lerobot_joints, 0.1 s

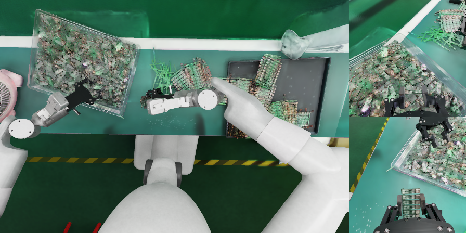R joints 75 28 -118 -87 57 -11 32, 296 96 80, -25 83 -50, 96 29 -1, 31. L joints 43 66 -7 -103 -42 -4 -32, 332 285 77, 57 -63 -54, -74 -68 1, 31. Camera 418 8 725, -25 -4 -97, 13 -99 0
{"right_j1.pos": 74.8, "right_j2.pos": 28.0, "right_j3.pos": -118.5, "right_j4.pos": -86.9, "right_j5.pos": 57.2, "right_j6.pos": -11.3, "right_j7.pos": 32.2, "right_grip.pos": 44, "left_j1.pos": 43.2, "left_j2.pos": 65.7, "left_j3.pos": -6.7, "left_j4.pos": -103.3, "left_j5.pos": -41.9, "left_j6.pos": -4.1, "left_j7.pos": -31.7, "left_grip.pos": 44}

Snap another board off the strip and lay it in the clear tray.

{"right_j1.pos": 74.8, "right_j2.pos": 28.0, "right_j3.pos": -118.5, "right_j4.pos": -86.9, "right_j5.pos": 57.2, "right_j6.pos": -11.3, "right_j7.pos": 32.2, "right_grip.pos": 0, "left_j1.pos": 41.3, "left_j2.pos": 64.5, "left_j3.pos": -4.9, "left_j4.pos": -101.1, "left_j5.pos": -41.7, "left_j6.pos": -3.4, "left_j7.pos": -29.9, "left_grip.pos": 0}
